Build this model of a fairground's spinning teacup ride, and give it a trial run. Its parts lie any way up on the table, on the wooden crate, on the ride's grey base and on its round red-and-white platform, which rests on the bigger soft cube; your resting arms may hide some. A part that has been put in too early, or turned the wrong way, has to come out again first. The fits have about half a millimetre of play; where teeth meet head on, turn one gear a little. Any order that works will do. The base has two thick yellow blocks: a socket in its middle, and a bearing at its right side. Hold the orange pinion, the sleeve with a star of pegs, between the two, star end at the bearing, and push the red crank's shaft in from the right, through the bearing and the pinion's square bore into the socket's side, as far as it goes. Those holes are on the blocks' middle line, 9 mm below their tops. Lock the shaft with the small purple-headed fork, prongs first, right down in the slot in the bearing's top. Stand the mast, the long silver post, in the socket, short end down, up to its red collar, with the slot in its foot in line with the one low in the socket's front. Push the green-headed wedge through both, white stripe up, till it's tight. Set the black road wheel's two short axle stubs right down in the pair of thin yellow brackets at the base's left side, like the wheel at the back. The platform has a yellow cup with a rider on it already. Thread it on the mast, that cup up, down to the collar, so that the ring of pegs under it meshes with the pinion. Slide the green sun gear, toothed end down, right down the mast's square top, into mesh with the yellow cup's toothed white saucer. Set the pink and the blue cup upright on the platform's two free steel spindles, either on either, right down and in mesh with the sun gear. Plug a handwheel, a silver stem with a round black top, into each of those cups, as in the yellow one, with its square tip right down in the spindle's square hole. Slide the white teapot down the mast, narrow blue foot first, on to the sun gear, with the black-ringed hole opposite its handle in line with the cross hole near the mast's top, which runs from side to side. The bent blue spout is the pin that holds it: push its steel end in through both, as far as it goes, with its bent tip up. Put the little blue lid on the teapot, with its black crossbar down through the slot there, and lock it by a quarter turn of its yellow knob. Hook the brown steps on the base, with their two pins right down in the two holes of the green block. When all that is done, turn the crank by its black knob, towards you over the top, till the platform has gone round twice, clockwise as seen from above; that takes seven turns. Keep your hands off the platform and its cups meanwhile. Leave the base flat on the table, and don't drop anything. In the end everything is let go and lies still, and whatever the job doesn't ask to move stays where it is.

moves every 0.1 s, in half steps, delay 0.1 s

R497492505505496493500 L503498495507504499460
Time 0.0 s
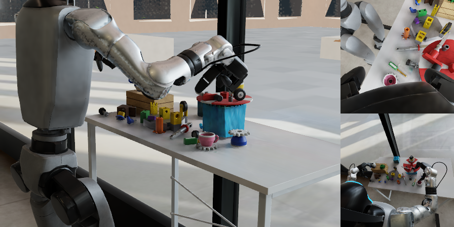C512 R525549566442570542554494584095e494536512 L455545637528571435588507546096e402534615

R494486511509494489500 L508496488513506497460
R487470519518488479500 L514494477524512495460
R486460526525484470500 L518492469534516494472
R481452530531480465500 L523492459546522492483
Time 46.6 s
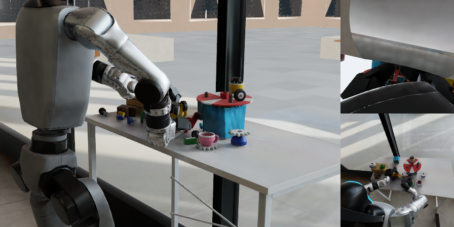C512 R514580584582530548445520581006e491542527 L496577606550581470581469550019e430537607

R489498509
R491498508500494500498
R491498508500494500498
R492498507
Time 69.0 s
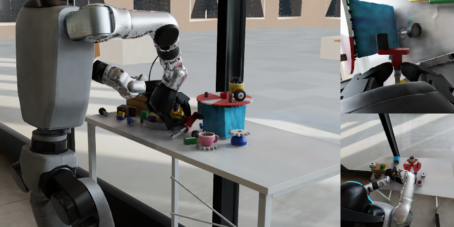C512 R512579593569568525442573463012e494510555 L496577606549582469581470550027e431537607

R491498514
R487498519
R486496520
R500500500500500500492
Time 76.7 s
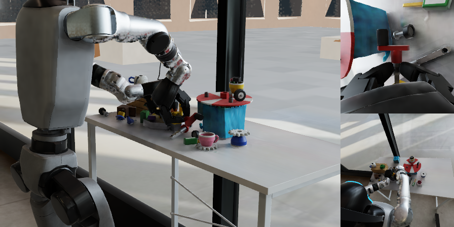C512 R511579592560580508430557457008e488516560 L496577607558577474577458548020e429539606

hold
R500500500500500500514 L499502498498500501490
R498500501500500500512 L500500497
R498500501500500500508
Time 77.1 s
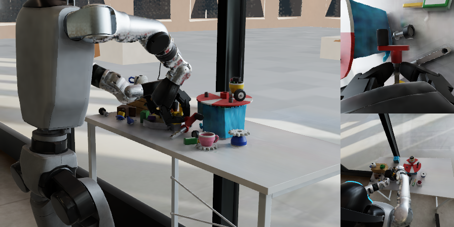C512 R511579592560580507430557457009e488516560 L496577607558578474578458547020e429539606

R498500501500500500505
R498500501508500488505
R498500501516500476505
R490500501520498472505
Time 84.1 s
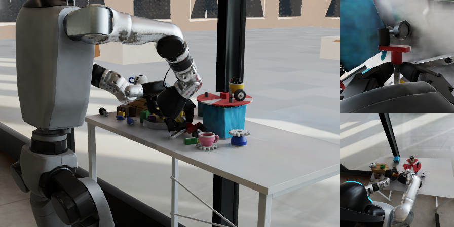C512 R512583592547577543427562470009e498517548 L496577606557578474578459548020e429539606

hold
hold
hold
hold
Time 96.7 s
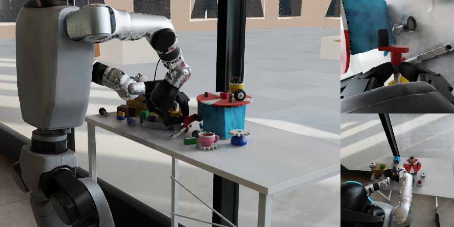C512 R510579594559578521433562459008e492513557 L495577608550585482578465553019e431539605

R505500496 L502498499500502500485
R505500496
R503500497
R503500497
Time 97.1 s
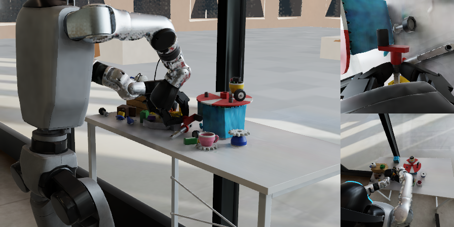C512 R510579594559578521433562459008e492513556 L495577608550585481578466552019e431538605

R503500497
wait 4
R505500496500502497496
R506500492502502496496
R508502488505502490496
R508500488508500488496
R505500490509498486496
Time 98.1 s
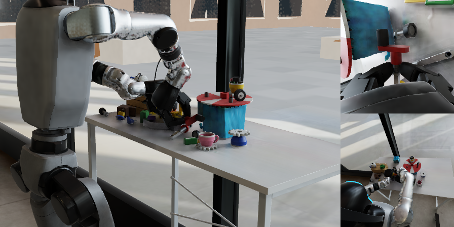C512 R512580592563575521435565461008e494512555 L495577608550585481578466552019e431538605

R503500492509498486496
R500500497508498491496
R498500501505498496496
R495500504 L500494500
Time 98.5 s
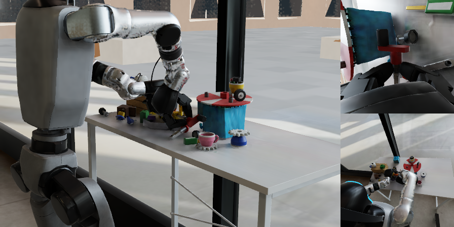C512 R513580590568569524440571464008e496510553 L495577608550585481578466552019e431538605

R498500504 L500488500
R497500503 L500482500
R497500503 L500478500
L500472500
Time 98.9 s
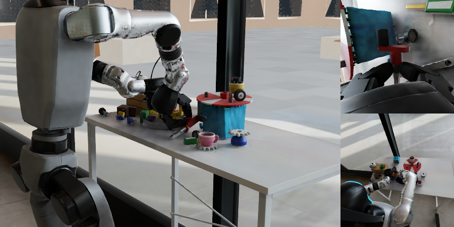C512 R513580590568569524440572464008e496510553 L495575608550585481578466551019e431537607

L500468500
L500472500484502503490
L500480500470504508490
L500484503458504510490
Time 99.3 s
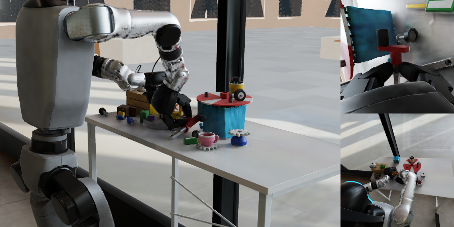C512 R513580590568569525440572464008e496510553 L495570608547584474580471552019e430535609

L501486502455506510490
L501486504455506510490
L500486506455506510490
L500486506455504513490
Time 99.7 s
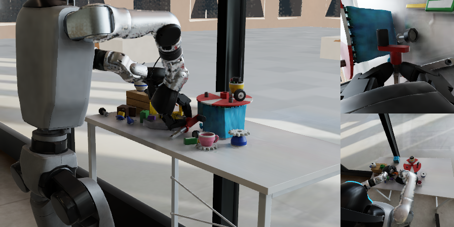C512 R513580590568569525440572464008e496510553 L495567608541579454584488553019e430532612

L500484506454504511490
L501484507455504510490
L499484508455504510490
L499488508471502507490
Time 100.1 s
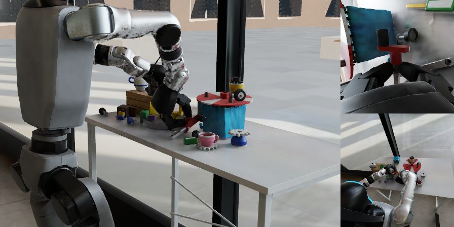C512 R513580590568569525440572464008e496510553 L495564608532564431587510549019e431530613

L499494508484500503490
L500498506494498500490
L501496507
L502494506
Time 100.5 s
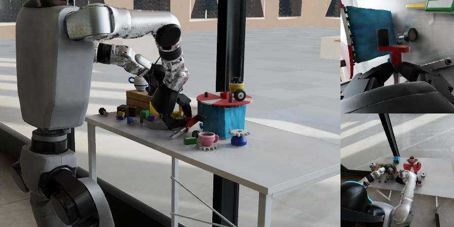C512 R513580590568569525440572464008e496510553 L495563609531561427587514548019e431529613

L502496506
L500498506
L500500506
hold
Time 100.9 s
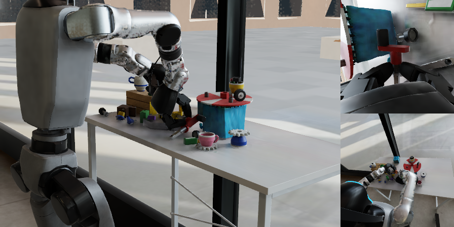C512 R512580590568569525440572464008e496510553 L495563609532560426586514548019e431529613

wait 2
L500504500514500507490
L500508500527500513490
L499514498537500518490
L497516497540500518490
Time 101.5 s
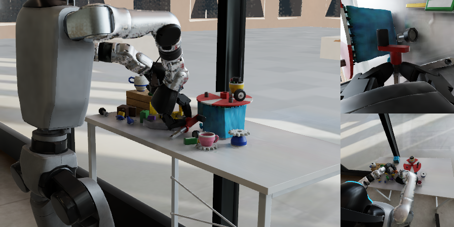C512 R512580590568569525440572464008e496510553 L496563610530567432585513550019e433528613

L497516500541500520490
L497514503543500521490
L497516503543500521490
L494516505541500520490
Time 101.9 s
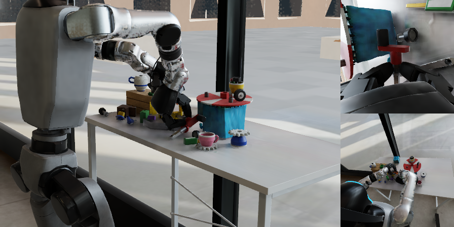C512 R512580590568569525440572464008e496510553 L496565608521583449584511553019e437526611

L495518507530500513490
L495520510517500507490
L498516507507500502490
L498510504
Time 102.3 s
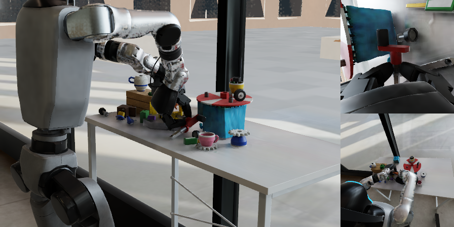C512 R512580590568569525440572464008e496510553 L496568608516591461583509554019e440526609

L498506501
L498506501
L498506501
L498506501
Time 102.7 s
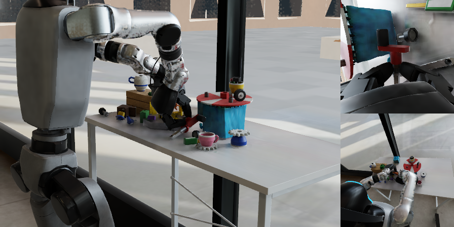C512 R512580590568569525440572464008e496510553 L496568608516591461584509554019e440526608

L498504501
hold
hold
hold
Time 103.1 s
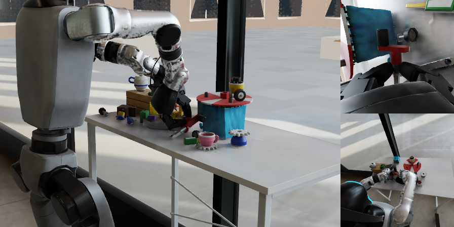C512 R512580590568569525440572464008e496510553 L496568609515591462584508554019e440526608

L500506500
L500512500
L500510500
L500508500
L500506500
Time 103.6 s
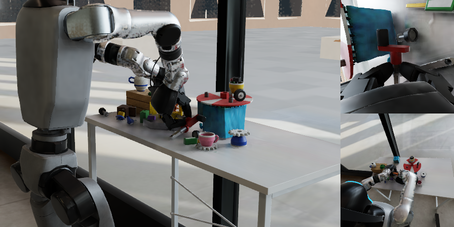C512 R512580590568569525440572464008e496510553 L496570609515591462584509554019e440527608

L500508500
L500508500
L500510500
L500514500
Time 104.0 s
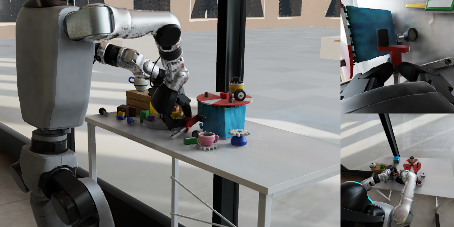C512 R512580590568569525440572464008e496510553 L496572609515591462584509554019e440528607

L501514502
L503514500
L500516500
L500514500
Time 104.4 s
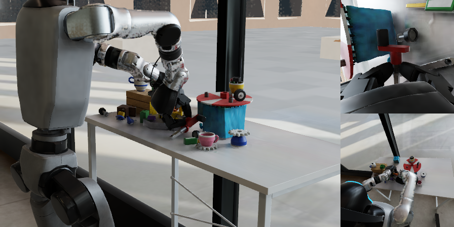C512 R512580590568569525440572464008e496510553 L496574609515591462584508554019e440529606

L500508500
hold
hold
hold
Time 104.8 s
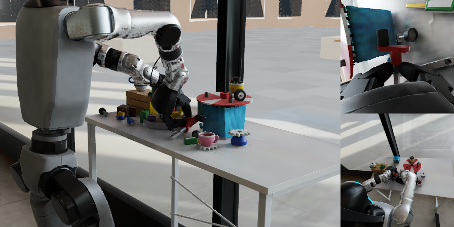C512 R512580590568569525440572464008e496510553 L496575609515591462584508554019e440529606

R498500504502500496496
R497500508505500493496
R496498511506500489496
R495498510506500489496
R492500509508500491496
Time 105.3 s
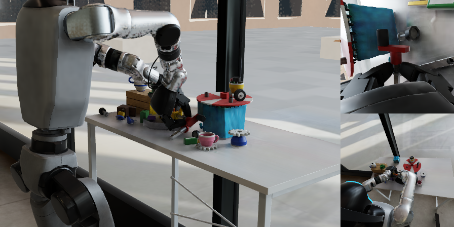C512 R512580591571565527444576466008e495510553 L496575609515591462584508554019e440529606

R492500509506500492496
R492500509505500493496
R494500508506500495496
R495500507
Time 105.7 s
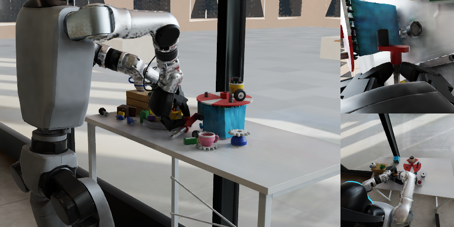C512 R512580593574561529448579467008e495510554 L496575609515591462584508554019e440529606

R494500508
R494500508
R495500510
R495500507
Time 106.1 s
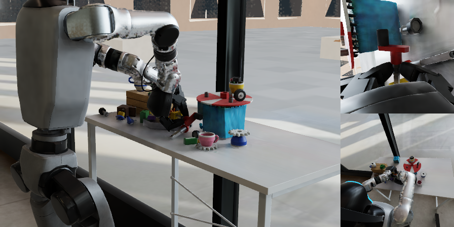C512 R511580594575559530449580468008e495510554 L496575609515591462584508554019e440529606

R494500508
R494500508
R494500511
R495500510
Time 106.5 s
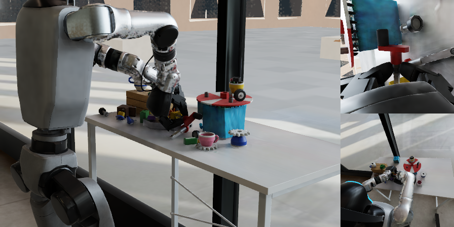C512 R511579595575559529450580468008e494511555 L496575609515591462584508554019e440529606

R495500507
R495500504
R495500504
R495500504
R495500504
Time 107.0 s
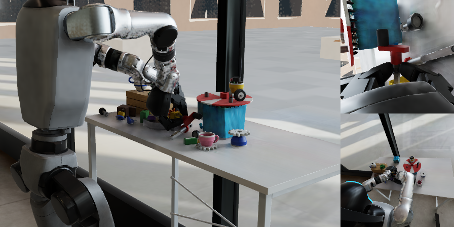C512 R510580595575559529449580468008e494511555 L496575609515591462584508554019e440529606

R497500503
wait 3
R498500501
R498500501
R498500504
R497500505
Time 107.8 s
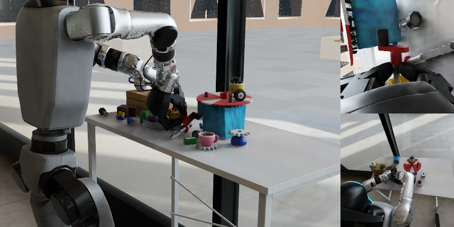C512 R510580596575559530449580469008e494511555 L496575609515591462584508554019e440529606

R498500504
hold
hold
hold
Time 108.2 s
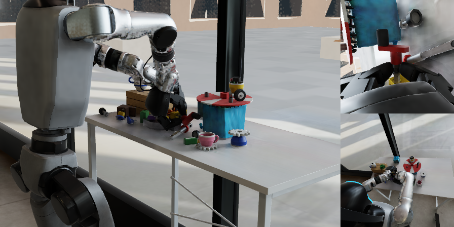C512 R510580596575560530449580469008e493511556 L496575609515591462584508554019e440529606

L499500498500500500514
L500500500500500500513
L500500500500500500510
L499500498500500500506
L498496501500500500505
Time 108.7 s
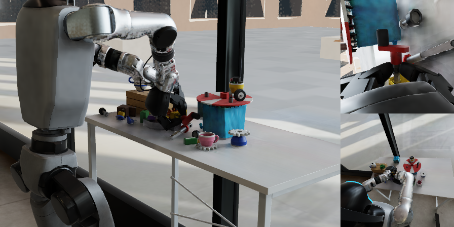C512 R509580596575560530449580469008e493511556 L496575609515592463584508554020e440529606

L497490503500500500505
L497484505500500500505
L498478510500500500505
L496472514499500498505
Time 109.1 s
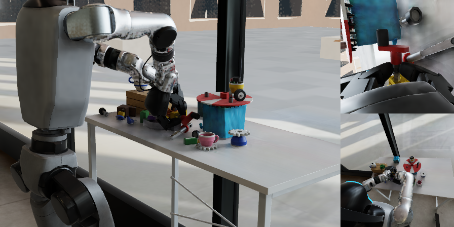C512 R509580597574560530448580469008e493511556 L495574609515592463584509554021e439529607

L496468517499500498505
L495466518
L496466517
L498476513
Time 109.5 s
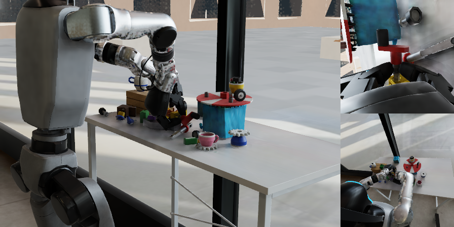C512 R509580597574560530448580469008e493511556 L494569612514591462584509553021e438527610

L501486507
L502494506
L502494506
L502494506
